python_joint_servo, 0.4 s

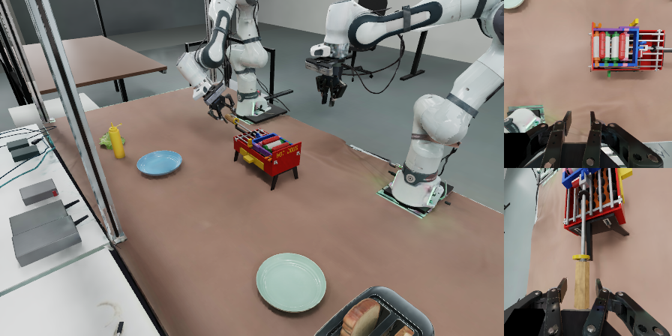R joints 15 -3 6 -144 36 117 -82, 301 -280 155, -45 37 -81, 86 -6 -51, 51. L joints -44 -34 -18 -141 -12 108 -52, 154 178 339, 0 0 -100, -5 -100 0, 32. Camera 1126 908 806, -53 -65 -55, -78 63 0
right.servo_j([0.269, -0.047, 0.104, -2.510, 0.623, 2.046, -1.434])
right.gripper.move(0.051)
left.servo_j([-0.775, -0.594, -0.311, -2.459, -0.207, 1.885, -0.914])
left.gripper.move(0.032)

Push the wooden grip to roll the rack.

right.servo_j([0.262, -0.053, 0.103, -2.518, 0.620, 2.045, -1.441])
right.gripper.move(0.050)
left.gripper.move(0.031)
